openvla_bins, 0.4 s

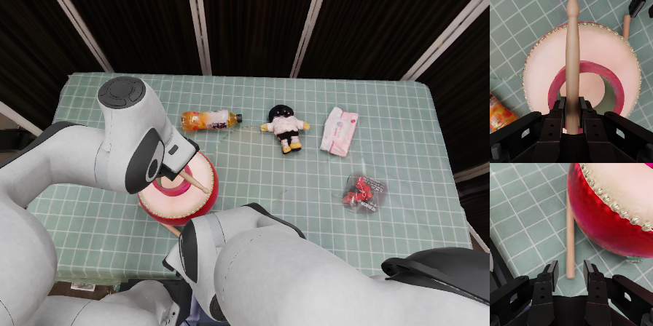R -152 231 755, -39 -1 92, 58 -78 24, 32. L -189 7 712, -2 35 94, -58 76 -29, 15. Camera 874, 1 -35 -94

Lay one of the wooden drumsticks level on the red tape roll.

125 128 134 128 128 128 95 128 128 128 128 128 127 107
